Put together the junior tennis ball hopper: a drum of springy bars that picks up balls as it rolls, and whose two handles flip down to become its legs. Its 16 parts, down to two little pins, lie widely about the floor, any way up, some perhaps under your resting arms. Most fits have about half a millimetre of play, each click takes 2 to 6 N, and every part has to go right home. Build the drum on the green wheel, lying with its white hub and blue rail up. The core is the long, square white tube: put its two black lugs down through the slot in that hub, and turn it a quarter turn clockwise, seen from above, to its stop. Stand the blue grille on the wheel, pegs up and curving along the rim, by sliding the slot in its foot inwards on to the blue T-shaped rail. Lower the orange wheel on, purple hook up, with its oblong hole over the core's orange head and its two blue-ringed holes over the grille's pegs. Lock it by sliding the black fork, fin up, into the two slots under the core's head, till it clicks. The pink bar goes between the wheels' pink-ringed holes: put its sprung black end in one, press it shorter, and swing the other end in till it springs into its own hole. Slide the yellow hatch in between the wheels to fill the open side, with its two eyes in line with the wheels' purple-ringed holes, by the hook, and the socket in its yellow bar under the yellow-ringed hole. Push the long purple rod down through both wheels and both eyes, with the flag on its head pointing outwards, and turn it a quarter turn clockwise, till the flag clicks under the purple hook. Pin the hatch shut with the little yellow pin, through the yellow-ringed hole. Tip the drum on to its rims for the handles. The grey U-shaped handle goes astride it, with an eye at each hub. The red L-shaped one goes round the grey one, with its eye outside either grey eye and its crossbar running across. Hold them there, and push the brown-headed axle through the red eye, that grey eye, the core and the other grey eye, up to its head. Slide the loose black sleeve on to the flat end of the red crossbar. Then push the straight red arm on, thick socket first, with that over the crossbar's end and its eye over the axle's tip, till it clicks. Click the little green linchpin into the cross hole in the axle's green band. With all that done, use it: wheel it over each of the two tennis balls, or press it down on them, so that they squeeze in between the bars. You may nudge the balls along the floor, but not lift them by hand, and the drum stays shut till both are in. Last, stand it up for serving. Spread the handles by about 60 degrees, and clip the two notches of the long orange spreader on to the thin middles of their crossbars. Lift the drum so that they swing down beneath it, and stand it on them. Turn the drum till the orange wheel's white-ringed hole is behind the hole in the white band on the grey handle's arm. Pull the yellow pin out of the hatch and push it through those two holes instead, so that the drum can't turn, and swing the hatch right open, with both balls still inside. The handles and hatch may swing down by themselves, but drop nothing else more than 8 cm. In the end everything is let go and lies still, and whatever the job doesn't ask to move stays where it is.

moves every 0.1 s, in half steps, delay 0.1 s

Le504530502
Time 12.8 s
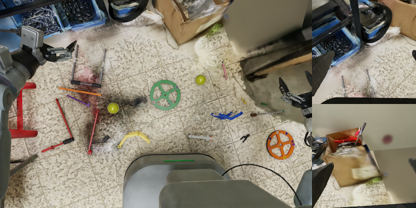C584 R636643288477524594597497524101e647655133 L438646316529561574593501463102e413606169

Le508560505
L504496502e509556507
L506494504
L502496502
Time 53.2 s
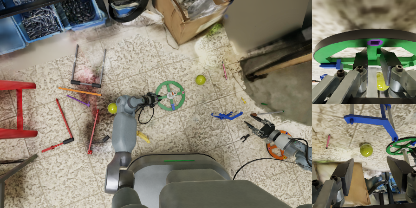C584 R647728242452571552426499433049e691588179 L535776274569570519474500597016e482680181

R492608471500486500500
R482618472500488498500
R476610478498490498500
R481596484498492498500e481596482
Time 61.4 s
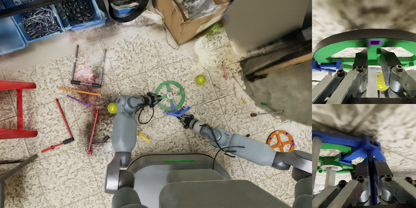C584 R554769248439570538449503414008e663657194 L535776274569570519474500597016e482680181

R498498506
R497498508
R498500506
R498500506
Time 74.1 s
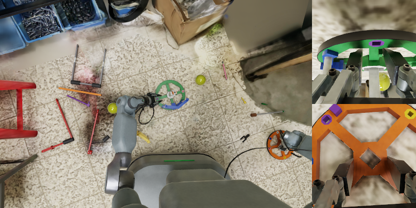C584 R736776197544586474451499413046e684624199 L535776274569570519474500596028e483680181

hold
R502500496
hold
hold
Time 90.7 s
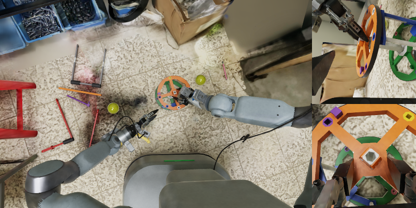C584 R548741279450582528547498588046e656625243 L527736252581518556500595469100e428643193

R500506500
R500506500
R500506500
R500506500
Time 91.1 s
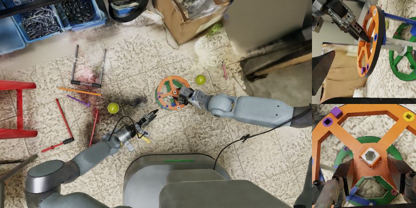C584 R548742279450582528547498588046e656626243 L527736252581518556500595469100e428643193

R500504500
hold
hold
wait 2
R500502500500498500514
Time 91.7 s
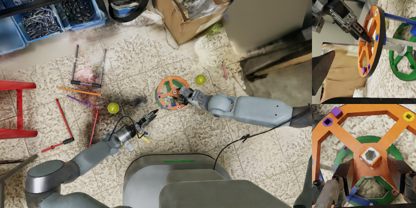C584 R548743279450582528547498588046e655626243 L526736252581518556500595469100e428643193

R500502500500498500513
R502502500500500500511
hold
hold
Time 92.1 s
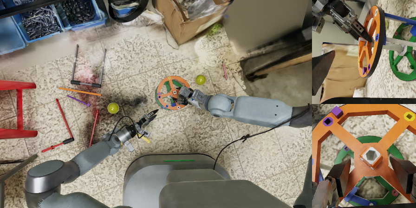C584 R548743279450582528547498588057e656626242 L526736252581518556500595469100e428643193

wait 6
R508486497
R515474491
R517464489
R517462485
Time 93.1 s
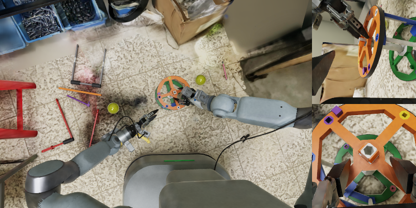C584 R550740278450582528547498588057e658624241 L526736252581518556500595469100e428643193

R538470477506496496492
R557482466510492495492
R582502450515488491495e559484441
R599512444521486488500e564486429
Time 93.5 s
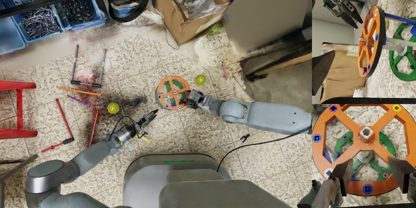C584 R560735274451581532543491590051e667618235 L526736252581518556500595469100e428643193

R608522434517484485500
R604522434515480487500
R605520440513480487500
R609522441513480485500e546474423
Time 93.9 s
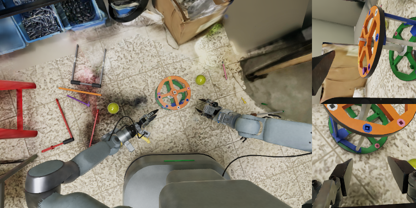C584 R586740261455581537526472592051e679612219 L526736252581518556500595469100e428643193

R607520442511476485500e542474421
R609522441505476484500
R611522447505476484500
R612522449505476484500
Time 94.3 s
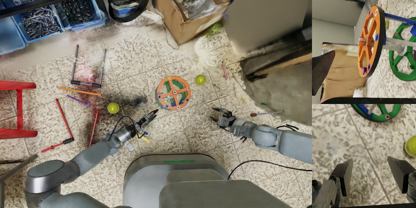C584 R605743250457583535507464593051e686607207 L526736252581518556500595469100e428643193

R615522447499474484500
R614522449495472484500e517476441
R616520455495472484500e512480445
R616520455495474486500
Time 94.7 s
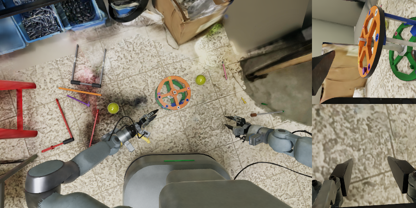C584 R630748237460589524479466592051e690600195 L526736252581518556500595469100e428643193

R614522453491474485500
R616522451487474483500
R616520453485472485500
R616520453483472485500
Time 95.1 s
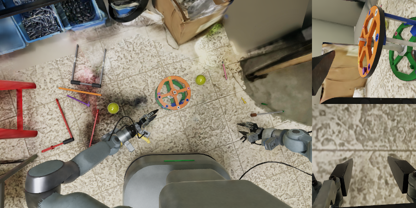C584 R650752227465593509459476588051e691598190 L526736252581518556500595469100e428643193

R618522453479474484500
R614522453477474484500
R591522467483478487500e497522516
R566524475487484491500e495524514
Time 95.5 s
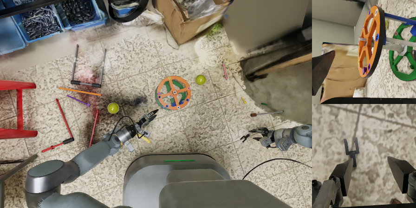C584 R675757215476596487439496579051e690600193 L526736252581518556500595469100e428643193

R527526486494494498500
R504528494
R494524498
R494520498
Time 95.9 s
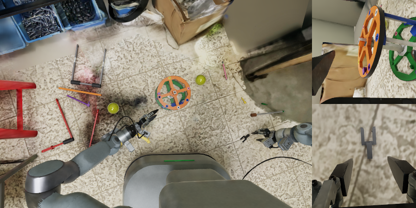C584 R678761213478596484437499578051e690604196 L526736252581518556500595469100e428643193

R498512500
R498504500
hold
hold
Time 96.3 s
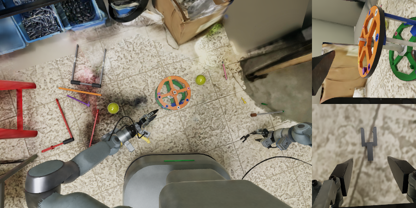C584 R678763212478596483437499577051e689605198 L526736252581518556500595469100e428643193

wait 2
R492520497500500500471
R488536495500498500471
R491536491500498500481
R499528492500500500495
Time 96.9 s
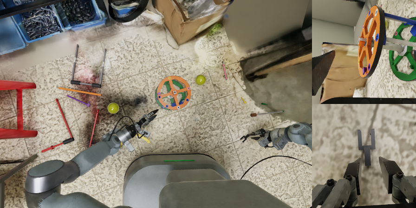C584 R676768212478596484436498577024e688608200 L526736252581518556500595469100e428643193

R501518492
R500516496
R498516498
R498516496
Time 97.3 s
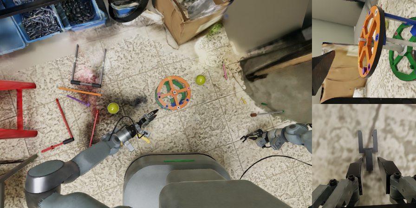C584 R675772211478596484436498577022e687612203 L526736252581518556500595469100e428643193

R498514496
R500514496
R498514498
R500508498500500498478
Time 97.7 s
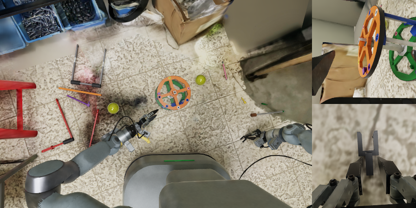C584 R675775211478596484436498577022e686614204 L526736252581518556500595469100e428643193

R502504498500500498478
R498502498498500500488
R498502498498500500492
R500500498500500500492
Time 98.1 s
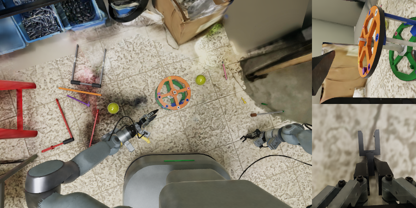C584 R675775211478596484437499577009e685614205 L526736252581518556500595469100e427642193

R500500498500500500492
R500502498
R500488498 L501498514508510521460
R500476498 L502496528515518539460
R500468502 L500480544519520544460
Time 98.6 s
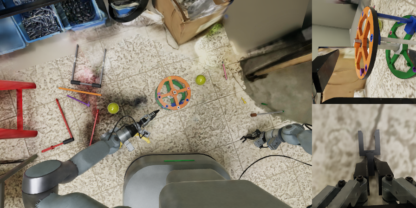C584 R675774210478596483437499577009e686613204 L526738253581526552487595472081e426639194

R498466504 L509478537519522544475
R475444512500508502491 L509478537519522542487
R454422522502518502491 L511480537519522542495
R429406538504528502491 L509482537519522544500
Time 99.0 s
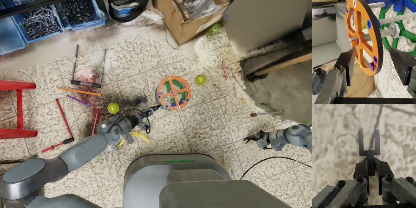C584 R674765210479596483440501580009e689606197 L525737260576548544452587489047e421629198

R412400541502532502491 L509480537517522543500
R404404546504532504491 L509480537517522543500
R402410546504534504491 L509480535519522544500e503494518
R398428546502538502491 L511482533517522541500e506502521
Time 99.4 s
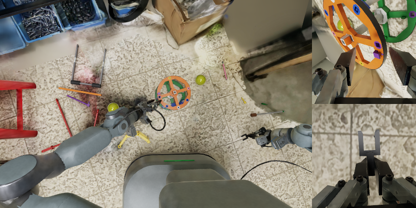C584 R658746217476596489462500592009e691596184 L524735268562567540424564509046e421624202

R390442549504540502491 L517480535517522541500
R384456551504544502491 L515480539519524544500
R382464551502546502491 L515480537519524542500
R375474552502544502491 L511484535517524543500
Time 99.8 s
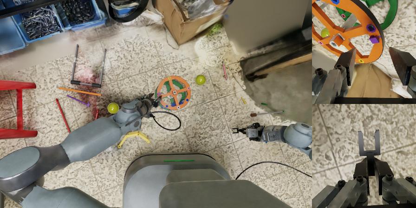C584 R637735227474597499495500600009e691595182 L524733275543581541410533529046e424625209

R375482552502546502491 L509488533517524543500
R378490550502548502491e489554561 L514492529513518533500
R378494548502546502491e483570565 L512504521508512525500
R374498548500548502492 L511514517505508512500
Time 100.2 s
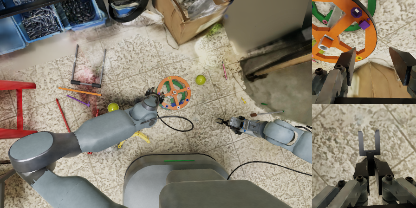C584 R610733240476596511537499593009e688604197 L525732282523586545411501545046e430628220

R376500548500548502492 L509520515
R377500552502548502492 L503522510
R385502555502548498492 L507520507e510518501
R381502555502548500492 L506512502e506514496
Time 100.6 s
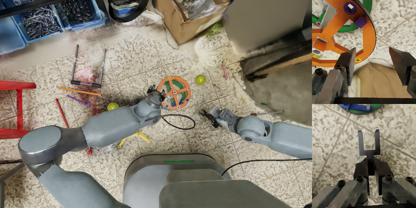C584 R588733249480597518566500575009e680619214 L526735285523586545411499546046e433630222

R381500555502548500492 L504504500
R383496557502550500492e393578582 L504500500
R383494559502552500492e381568577 L504500498
R412500551504540500492 L504500498
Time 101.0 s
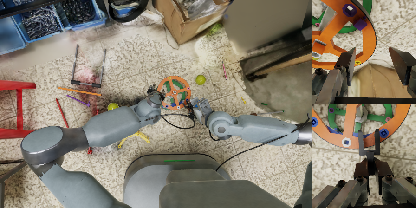C584 R563733259489597523589500546009e661638230 L526736285523586545411499546046e433632222

R437508537502528500492 L504500498
R477522516500516498492
R491524509
R506526504
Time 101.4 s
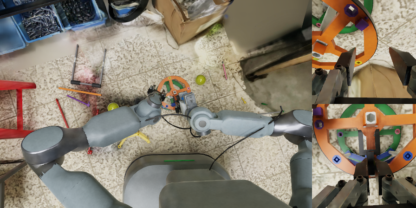C584 R552735264492596527595499530009e646646236 L527736285523586545411500546046e433632222

R502522502e497494508
R502512502e497492510
R504502504
R502498504
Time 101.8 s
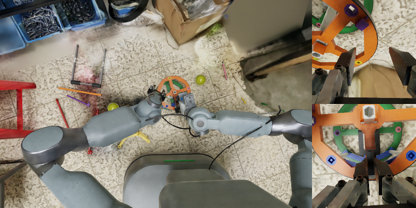C584 R552739264493596526595499530009e646646236 L527736285523586545411500546046e433632222

R502498504
hold
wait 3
R500504504496500500491 L505516508500500500489
R500506504 L509528515500500500489
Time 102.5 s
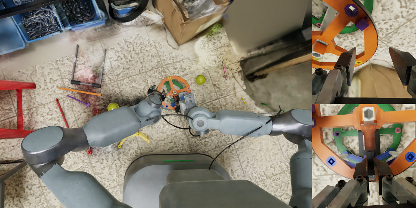C584 R552739264493596526595499530009e646646237 L527737285523586545411500546045e434632222

R499504510496500498491 L505530516500498500493
R496502504 L499526514
R497500508 L498516506
Re497488512 L498514504
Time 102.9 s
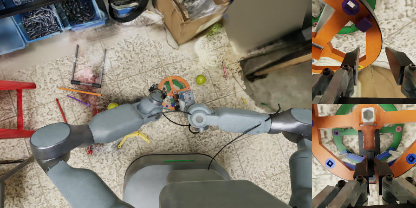C584 R552740265494597523596499530009e645645238 L529741288523586545411500546036e437635224

Re497486514 L500516506
L500518506
L500516506
L500516506
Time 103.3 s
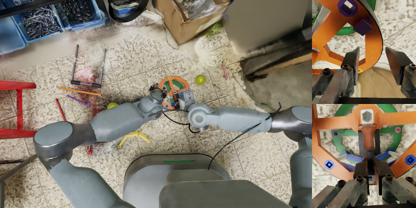C584 R552740266494597523596499530009e644644239 L530744289523586545411500546036e438636225

L500514506
L498510504500500500464
L498506500500500500464
Re499488510 L496504500500500502476
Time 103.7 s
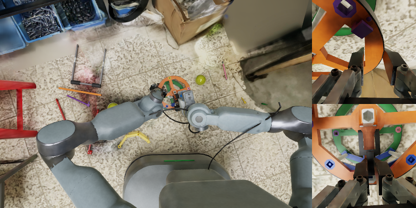C584 R552740266494597523595499530009e644644239 L530746290524586545411500546024e439637226

Re499490510 L496502498500500502478
L496502498500500500478
L496504498500500500478
L496504498
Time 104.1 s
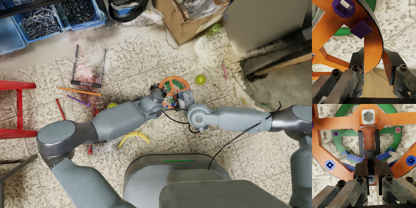C584 R552740266494597523595499530009e644643240 L530746290524586546411500546023e439637226

L498502498
L498502498
hold
hold
R498502500
R498504500
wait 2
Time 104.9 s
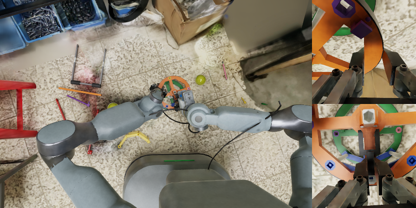C584 R552740266494597523595499530009e644643240 L530746290523586546411500546023e439637226

R500500502
R500500504
R500502504
R500502506
R500500506
R500500506e497488510
R500500506e497488510
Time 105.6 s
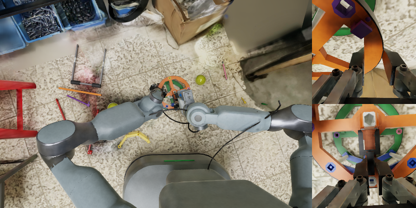C584 R551740267494597523596499530009e643642241 L530746290523586546411500546023e439637226

R502502506
R499502508
R497500512
R499500514
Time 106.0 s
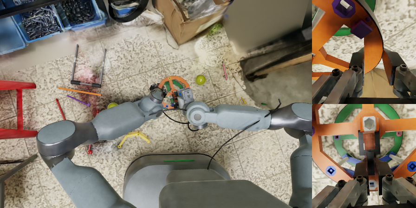C584 R551740268494597523595499530009e643641242 L530746290523586546411500546023e439637226

R497502516
R497500518
R497500518
R496500520
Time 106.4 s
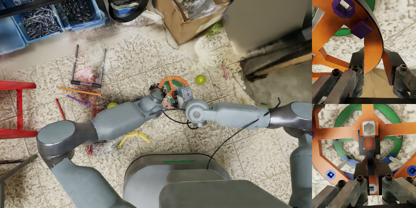C584 R550740270494597523595499530009e641641243 L530746290523586546411500546023e439637226

R497500516
R497500516
R497500516
R497500518
